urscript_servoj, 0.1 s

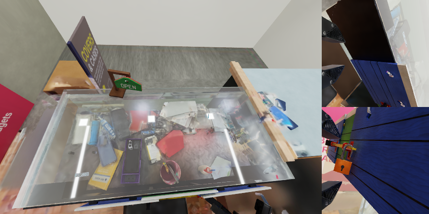R joints 44 -40 26 -73 -82 -12 77, 45 -213 47, 62 78 -3, 19 -18 -96, 78. L joints 88 33 16 -97 18 -50 -22, 10 330 114, 67 -47 -57, -57 -82 0, 43. Camera 164 26 656, 50 -10 -86, -8 -99 7
servoj([0.7708, -0.6960, 0.4500, -1.2727, -1.4338, -0.2084, 1.3455]) # right
rq_move(62) # right
servoj([1.5391, 0.5817, 0.2828, -1.6926, 0.3056, -0.8712, -0.3856]) # left
rq_move(148) # left

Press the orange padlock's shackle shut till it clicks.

servoj([0.7626, -0.7104, 0.4608, -1.2902, -1.4784, -0.1236, 1.3426]) # right
rq_move(145) # left
